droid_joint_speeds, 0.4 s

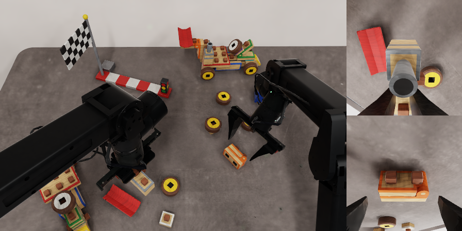R joints 3 130 108 -84 -25 54, 372 -215 53, -30 40 -87, -82 -58 1, 81. L joints -42 108 97 -77 -2 -86, 273 71 134, 1 0 -100, 71 -71 1, 13. Camera 19 -5 714, 58 -3 -81, -4 -100 0

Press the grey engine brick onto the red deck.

[0.00, 0.00, 0.00, 0.00, 0.00, 0.00, 0.07, 0.72, -0.27, -0.19, -0.06, 0.02, -0.43, 1.00]
